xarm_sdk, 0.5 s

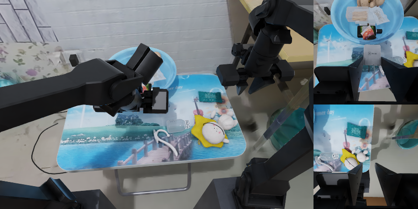R 264 -274 143, -1 0 -100, 2 -100 0, 30. L 259 45 125, 51 -8 -86, -13 -99 1, 35. Camera -97 9 578, 61 -4 -79, -8 -100 -1
right.set_servo_cartesian([263.6, -273.5, 143.4, -179.9, 0.3, 1.3])
right.set_gripper_position(299)
left.set_servo_cartesian([258.9, 45.1, 124.7, 179.2, -31.1, -7.1])
left.set_gripper_position(350)

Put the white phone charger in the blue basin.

right.set_servo_cartesian([263.7, -273.6, 143.4, -179.9, 0.4, 1.2])
right.set_gripper_position(300)
left.set_servo_cartesian([327.8, 9.3, 157.8, 175.8, -29.3, 7.2])
left.set_gripper_position(252)
